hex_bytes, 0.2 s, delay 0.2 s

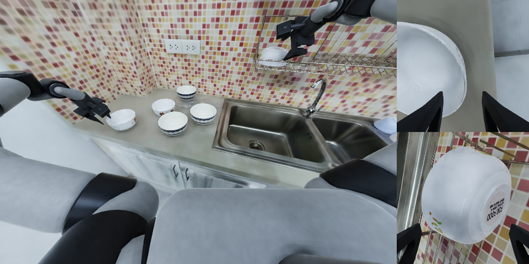R 389 92 615, -6 72 69, -6 -69 72, 89. L -456 342 424, 8 98 16, -44 18 -88, 40. Base. Camera 438, 0 71 70, 100 0 0

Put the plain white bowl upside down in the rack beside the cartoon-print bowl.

7FB7F56AF7F480080100F7E38319097E28067F88DF800800800
